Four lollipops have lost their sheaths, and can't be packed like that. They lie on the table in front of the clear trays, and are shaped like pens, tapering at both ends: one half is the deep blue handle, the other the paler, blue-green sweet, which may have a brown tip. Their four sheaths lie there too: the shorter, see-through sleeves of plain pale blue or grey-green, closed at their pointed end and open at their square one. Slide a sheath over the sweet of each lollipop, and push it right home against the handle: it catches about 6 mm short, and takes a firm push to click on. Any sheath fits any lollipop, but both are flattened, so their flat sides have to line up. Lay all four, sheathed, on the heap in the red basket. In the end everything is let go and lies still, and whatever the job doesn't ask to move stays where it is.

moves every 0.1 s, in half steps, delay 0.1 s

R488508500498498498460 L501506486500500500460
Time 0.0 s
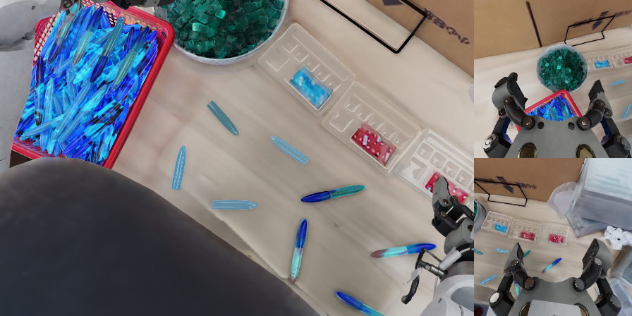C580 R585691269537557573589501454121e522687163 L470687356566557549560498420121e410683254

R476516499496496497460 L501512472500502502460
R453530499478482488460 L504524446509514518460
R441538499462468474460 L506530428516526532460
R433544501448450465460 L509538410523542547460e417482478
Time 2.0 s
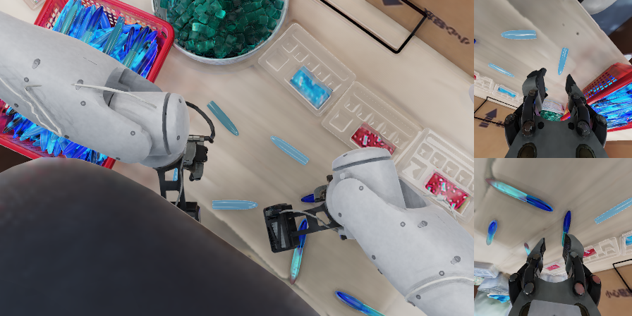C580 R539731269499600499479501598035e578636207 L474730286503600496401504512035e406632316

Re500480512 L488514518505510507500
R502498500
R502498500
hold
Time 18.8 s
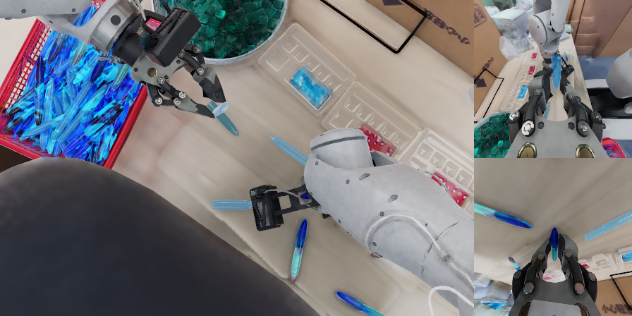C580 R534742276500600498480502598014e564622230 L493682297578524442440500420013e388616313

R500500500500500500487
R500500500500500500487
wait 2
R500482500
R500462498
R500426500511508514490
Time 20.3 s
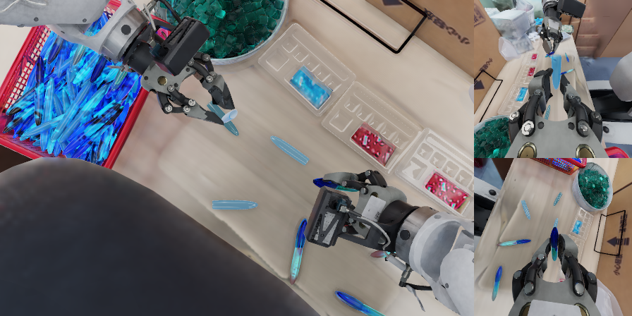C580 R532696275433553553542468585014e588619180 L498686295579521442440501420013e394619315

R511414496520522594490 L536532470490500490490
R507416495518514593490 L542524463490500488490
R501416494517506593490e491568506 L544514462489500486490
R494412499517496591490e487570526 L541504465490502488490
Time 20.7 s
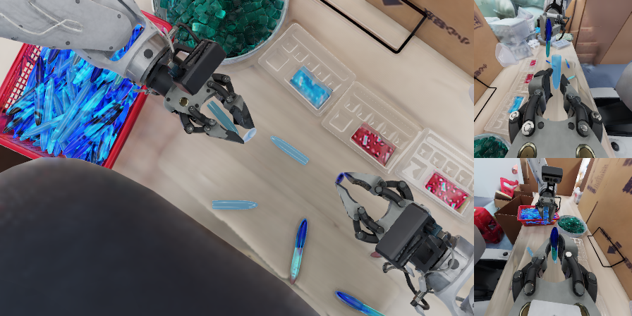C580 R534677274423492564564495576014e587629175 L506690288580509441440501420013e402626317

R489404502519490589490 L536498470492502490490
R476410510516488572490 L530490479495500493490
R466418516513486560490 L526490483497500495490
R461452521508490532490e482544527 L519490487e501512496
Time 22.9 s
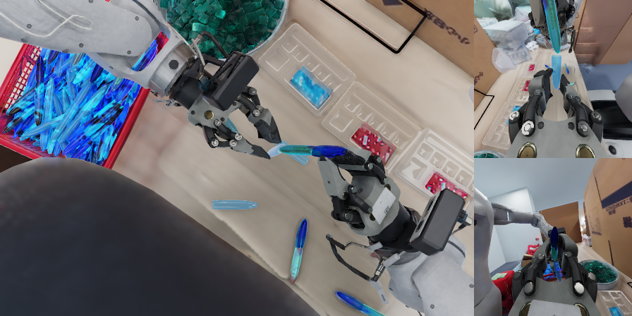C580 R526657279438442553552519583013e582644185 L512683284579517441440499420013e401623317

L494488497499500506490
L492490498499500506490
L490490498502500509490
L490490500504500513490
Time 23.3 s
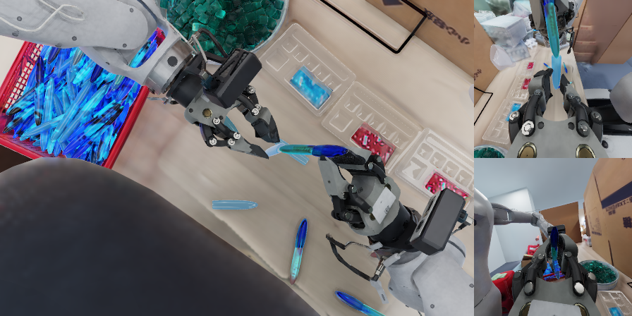C580 R526656279438442553552519583013e582644185 L511681283578522441440496420013e399620317

L492486500504500521490
L494484499507500528490
L498480500510500533490
L500480498512500535490e500466500
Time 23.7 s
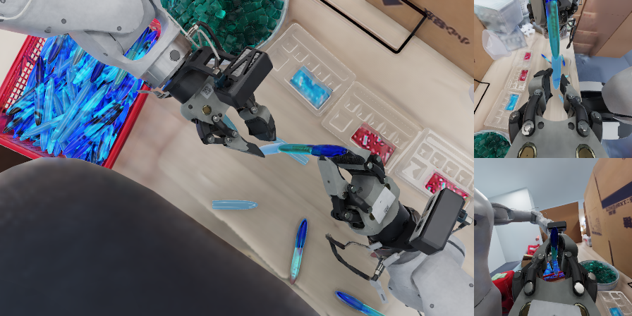C580 R526657279438442553552519583013e582644185 L510680284572540443443487419013e397614317

L505478497512502531490e510470502
L509474496511502527490
L509482496508502514490
L505490495
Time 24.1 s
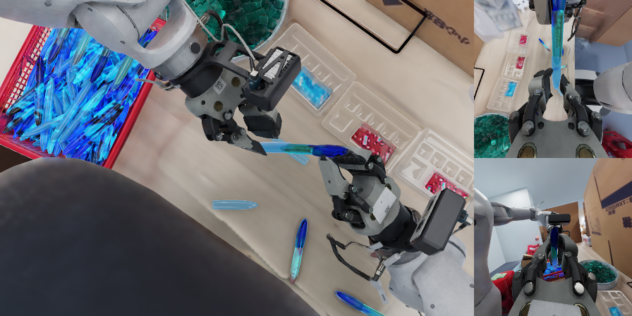C580 R526657279438442553553519583013e582644185 L511676283563556446446482418013e399609317

hold
hold
L509490496
L518478491
L524468490
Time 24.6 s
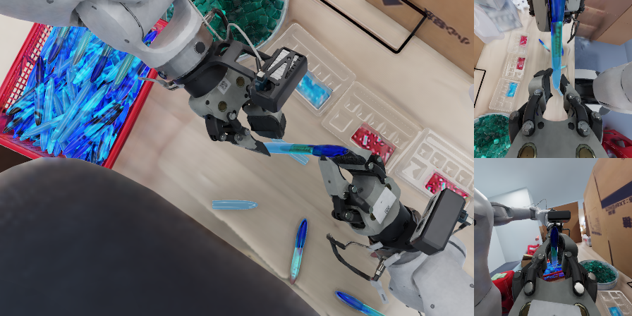C580 R526657279438442553553519583013e582644185 L512674283563557446446481418013e400607317

L524466490
L522470492
L520472492
L520474494
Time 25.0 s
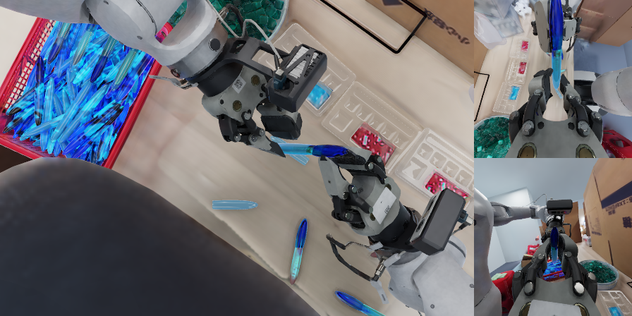C580 R526657279438442553553519583013e582644185 L516669281562557446446481418013e403605318

L518476493
L518476493
L515480495
R496502499 L513480494
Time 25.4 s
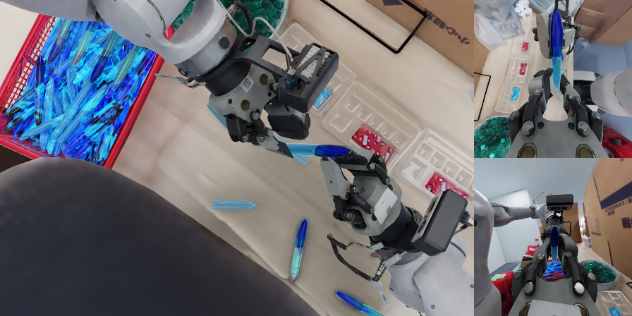C580 R527656279439441553553520583013e582644185 L518667281562558447446481418013e405604318

R494504499 L511482494
R494504499 L511484494
R494504499 L509484494
R494504499 L509484494
R494504499 L509484494
R494504499 L509484494
R494504499 L509484494
R494504499498498498521 L500498498
R494504499498498498521 L490512500
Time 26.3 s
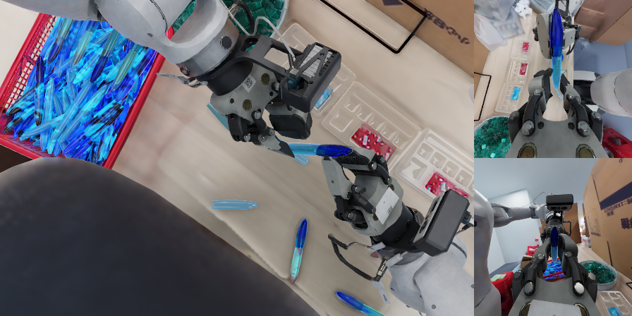C580 R527656279439441553553519583016e582644184 L518667281562558447446482418013e404604318

R506514489496498497518 L478508508
R523520478494500497500 L468504516
R533550468474496485500 L448500527
R534576462454492473500e518460426 L426504533502498502490
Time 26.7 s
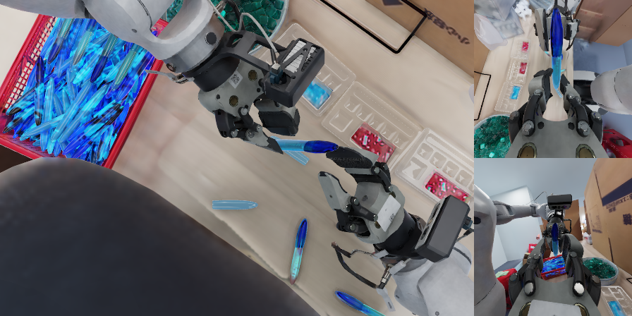C580 R528662275434449555551524583034e583641179 L512667284562556446445482418013e397605316

R530590463436494461500e519438414 L399518535508498512490
R523596464425496457500 L381526534515498519490
R515590466417500455500 L376532531518498522490e402520446
R510590471413504453500 L377536527522498525490e410526440
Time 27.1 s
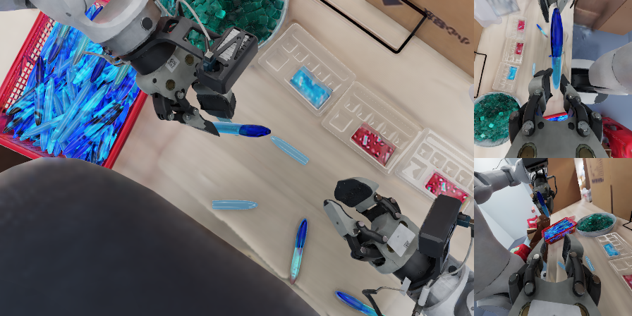C580 R531682269424501565558547566034e586631168 L489673291555569452448483416013e381606308

R501592472406510449500e504438470 L378540521523496527490
R498596471402514446500e506450503 L378544519525496529490
R492594470403520444500 L380548517524498531490
R483588472411520446500 L381552514526498532490
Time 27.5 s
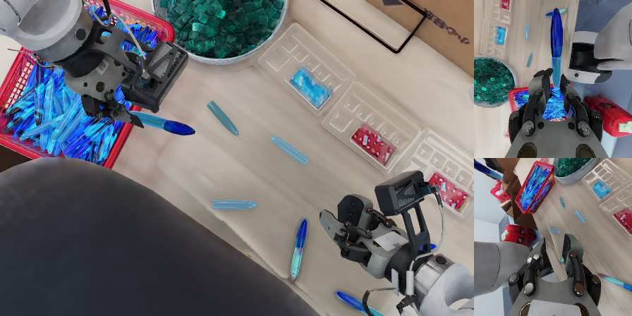C580 R533703264444565552582552524034e587621171 L463683295538587467453488413013e366610296

R476590477421524446500 L384556512526498532490
R473594481428524443500 L384562508524496531490
R470592486441520450500e458542671 L387568506523496529490
R467588492453516458500e442562650 L387574504521498529490
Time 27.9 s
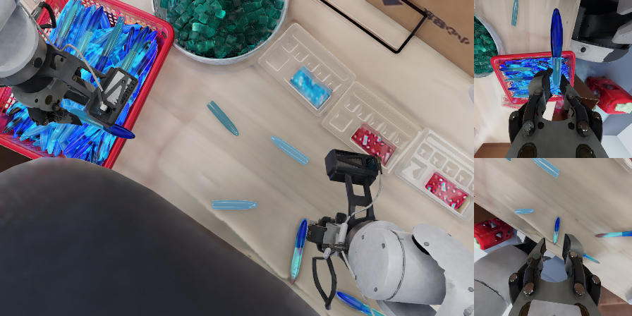C580 R532721259485598515597517485034e585620195 L440696299518598487456496410013e358612285

R473570495470512474500 L394584502517498526490e481484464
R478550498483506484500 L400590499514496521490e492478480
R492524500493504493500 L420588495507498516490
R496508499 L440586492502498511490
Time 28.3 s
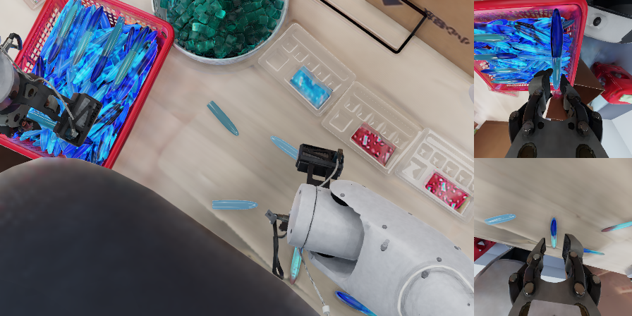C580 R528731259499600501597501478034e577627212 L421713301503600499458501409013e355611280

Re496486509 L469566494
Re496482511 L483548493
R504500503 L494524497
L497510495
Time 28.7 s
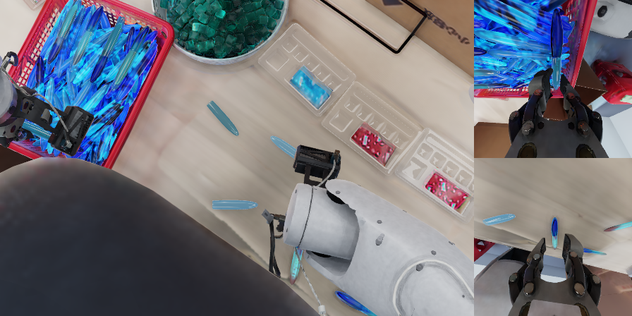C580 R528732258499600501597501478034e576626214 L417723300501600499458500409013e356611283

hold
hold
hold
hold
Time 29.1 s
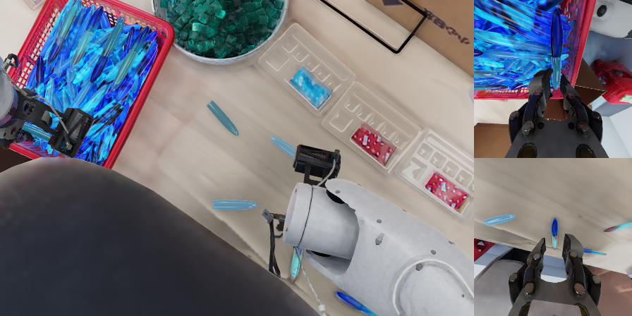C580 R528732259499600501597501477034e576626214 L417723300501600499458500409013e357611283

hold
hold
hold
R500514498 L500500500500500500514
R499530496 L500500500500500500514
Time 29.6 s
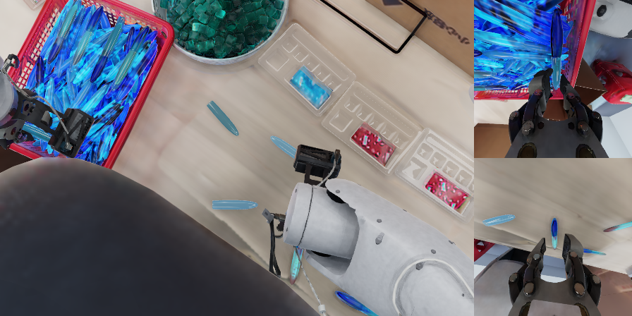C580 R529732259499600502597501477034e576627214 L417723300501600499458500409014e357611283

R497540493 L502488500500500500512
R497542493 L506478499
R499534496 L525468495502510498500
R499526496e489504514 L541464490502518498500
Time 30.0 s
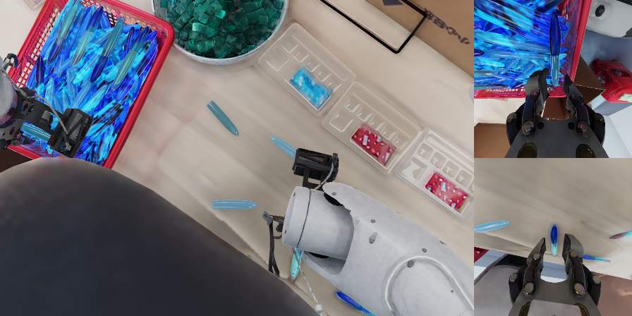C580 R529739258499600501597501477034e575630215 L418720299500600499456499410026e357611283

R498516498e491494515 L541472488500520498500
R500508498 L536482493500518498500
L519492498500510500500
L508496500
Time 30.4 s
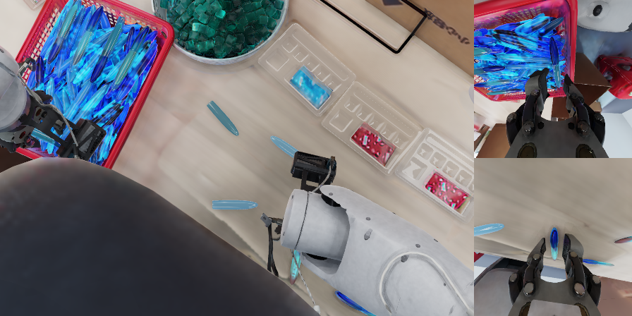C580 R528742258499600501597501477034e574630217 L424717297501600499446499416026e358612285

L502496500
L502496502
L504498503
hold
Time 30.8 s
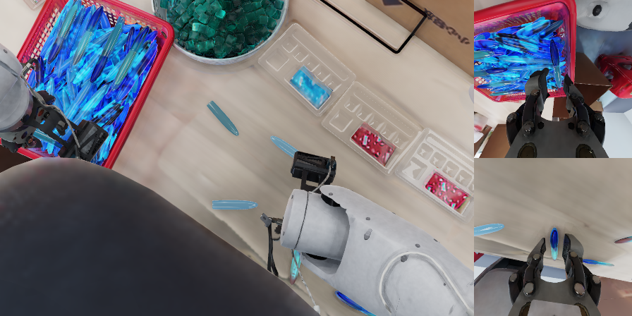C580 R528742258499600501597501477034e574630217 L424716297501600499446499416026e358612286

hold
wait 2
R500500500500500500466 L514500501500500500508
R500500500500500500466 L529498499500500500508
R500500500500500500478 L559498499500502500505
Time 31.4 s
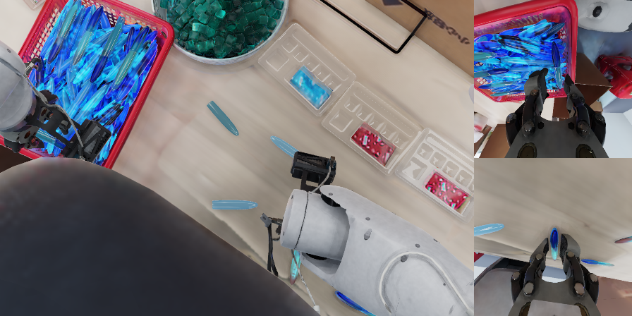C580 R528742258499600501597501477013e574630217 L427716297501600499446499416033e362612291

R500500500500500500488 L586500500
R502484500500500500488e498474510 L618502501
R502466500500500500488e502460509 L636502500502506498500
R509438508512490511490 L649504498502508498500
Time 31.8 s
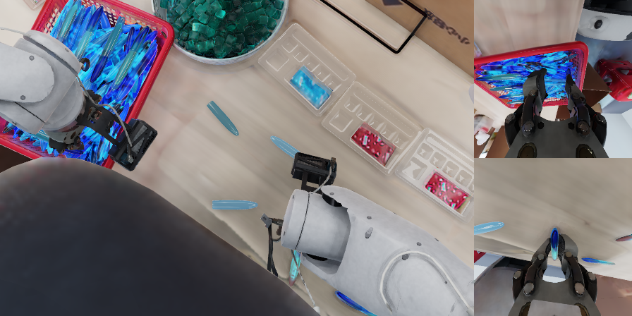C580 R528739257499600501597501477013e576626215 L449716296501600499446500416033e381615307

R513420509522482523490 L649506498500508500500e648536566
R529406508537472532490 L651508499500508500500e645544542
R533400510549464540490 L652512495
R540402506557464540490 L650516495500504498500
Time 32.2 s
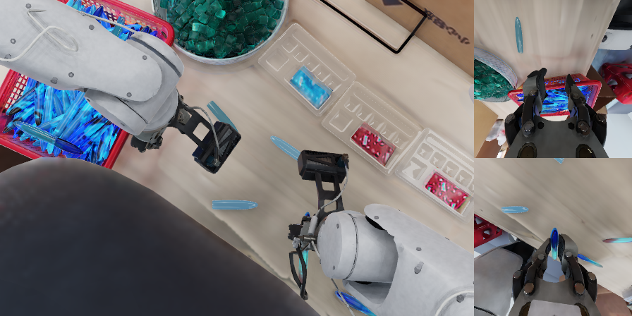C580 R529722260472593522596528504013e583616198 L479718296501600499443500418033e410621318

R546408507564466539490e530500326 L649518497500506500500
R544412506568468536490e513526340 L647526496
R551416510571474532490 L645532496
R551416510572478530490 L621542495500502498500e606548458
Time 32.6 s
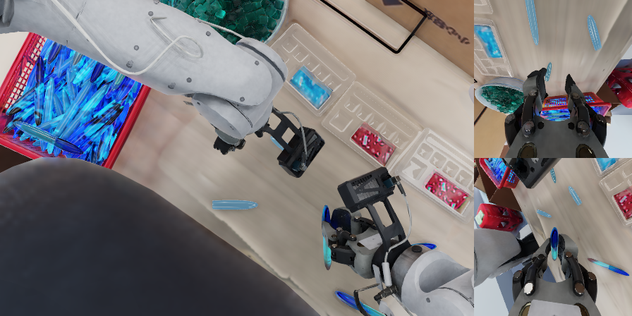C580 R535703262440562549579539547013e588616172 L508722296501600499441500419033e436627316

R553418510570482526490 L601546495e586548454
R549428508557490519490 L558548497
R545434509544494515490 L529542498
R533452507523498507490 L508526500
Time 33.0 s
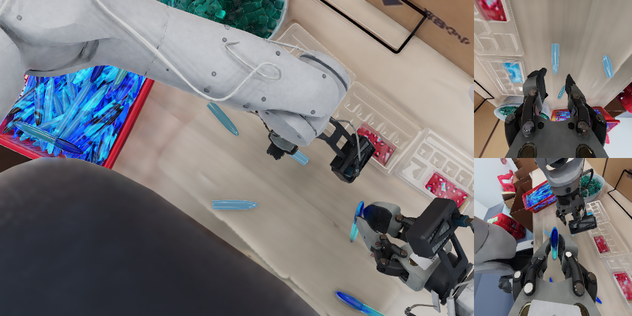C580 R544687264426527562567526569013e587620162 L523730296502600499440501420033e450634309

R525468507506502499490 L500512498
R512482502
R504488503
hold
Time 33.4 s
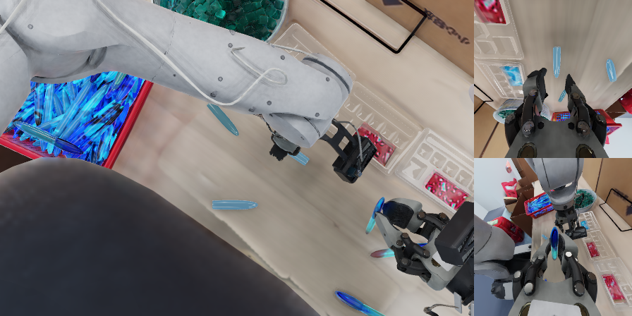C580 R547683265427525563568524569013e587620160 L523731296502600499440500420033e452635308

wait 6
L500516498
L500530498
L499540496
L498540498500498502500
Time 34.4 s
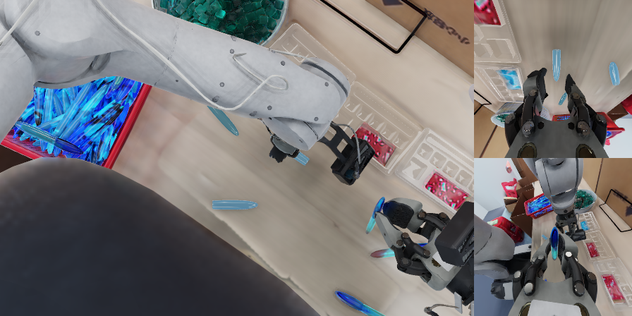C580 R547683265427525563568524569013e586620160 L523737295502600499440501420033e452637307

L498532498
L498524500
L500514500
L500508500
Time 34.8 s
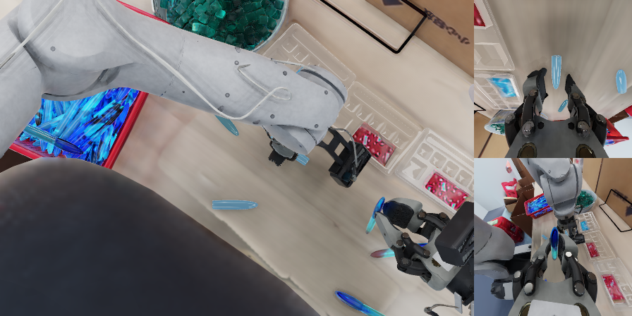C580 R547683265427525563568523570013e586620160 L523742295501600499441500419033e454640305

hold
hold
hold
hold
L500500500500500500467
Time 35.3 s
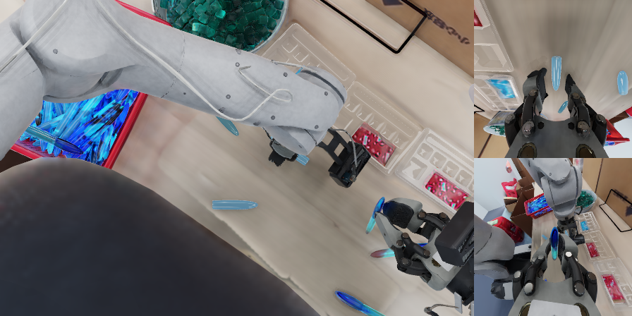C580 R547683265427525563568523570013e586620160 L523742295501600499441500419033e454641305

L500500500500500500467
L500500500500500500480
L500500500500500500488
L500500500500500500488
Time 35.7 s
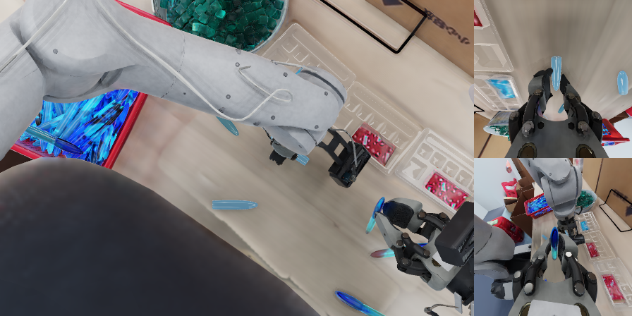C580 R547683265427525563568523570013e586620160 L523742295501600499441500419013e453640306

L500500500500500500488
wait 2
R498492502 L498480500
R495484503 L498462500
R490464508507500507490 L494432501484500479490
R488450512511500514490 L490412498470500457490
R480438517523500529490 L475402505457498439490
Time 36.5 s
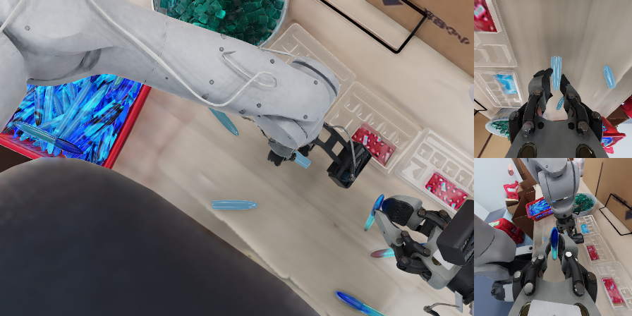C580 R545676266425519564567524571013e587621161 L522731293515598488440499420013e440637310

R476434520533500539490 L471400494447498428490e303500529
R468442520538498546490 L460408498443496426490e311518498
R462444525539498550490 L461414492442496423490
R453454530537498548490 L460414486441498425490
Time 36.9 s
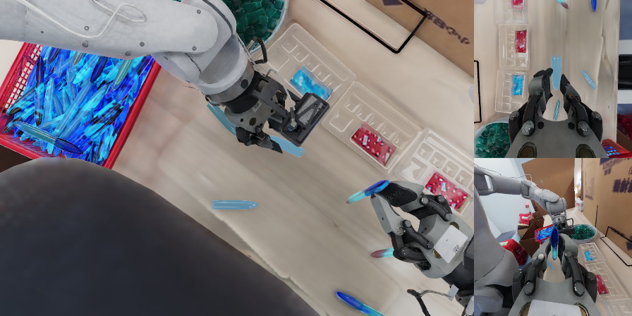C580 R540661270426477563559522577013e587627168 L517710291561564454439501421013e410637315

R447462532536498546490 L461410480442498423490
R446482534529498538490 L476412475446498430490e457540469
R446500534521498529490 L490414467453498440490e481546472
R458512526511498514490 L508444471472498466490
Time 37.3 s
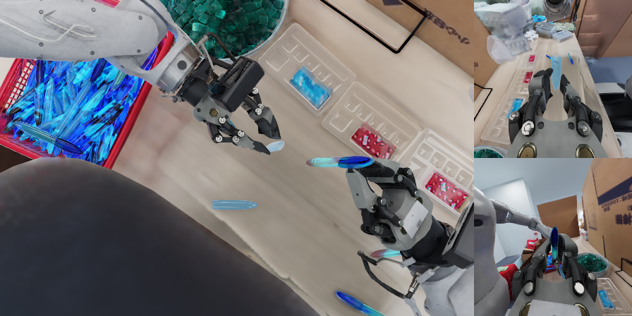C580 R531655277437445554553520582013e585637181 L512692286579510440440501420013e398642310

R468514520505498507490e482544519 L523466474489498486490
R486510511e488530500 L517480487
R495506503 L507490495
R500504500
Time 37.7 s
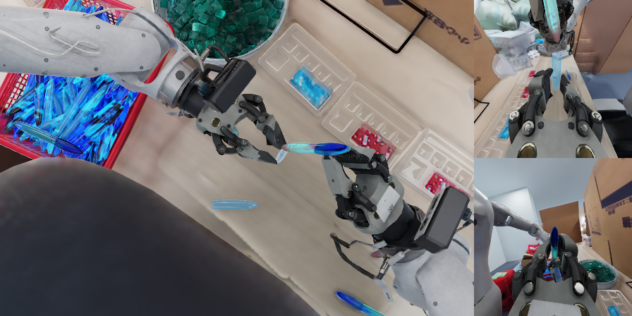C580 R527657279438442552552519583013e582644186 L515688283580502440440500420013e398646308

hold
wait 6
L495494503503500505490
L491488504507500507490
L488482508509502508490
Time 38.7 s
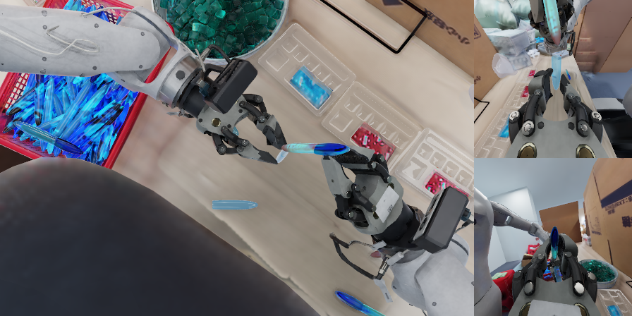C580 R527657279438442553552519583013e582644186 L514687283580505440440500420013e397644309

L488482508508502510490
L493482507508500512490
L493482505508500514490
L494484501504500511490
